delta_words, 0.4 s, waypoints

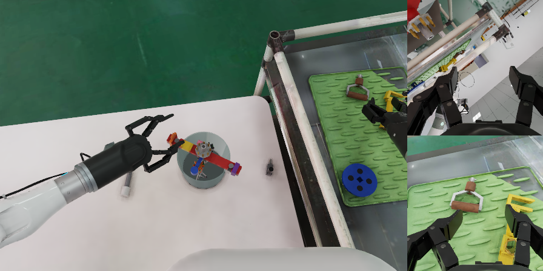R 477 761 430, 8 52 85, 99 2 -10, 57. L -69 744 340, 75 27 60, -34 -62 71, 69. Camera 1037, 0 92 40, 100 0 0

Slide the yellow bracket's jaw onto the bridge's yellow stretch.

R right 59 down 33 away 14 cw 15 tipright 1 open 1 L right 0 tipaway 0 open 1
